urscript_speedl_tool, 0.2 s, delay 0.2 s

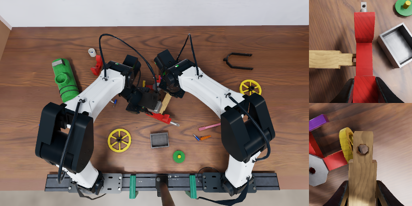R 71 716 315, 0 98 22, 90 10 -43, 24. L -17 676 209, 55 79 -27, -40 -3 -92, 20. Camera 794, 0 94 34, 100 0 0

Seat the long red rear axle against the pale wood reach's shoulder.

speedl(in_tool([0.000, 0.003, 0.000, 0.02, 0.02, -0.01]), a=5) # right
rq_move(198) # right
speedl(in_tool([-0.003, 0.002, -0.001, 0.00, 0.00, 0.00]), a=5) # left
rq_move(243) # left
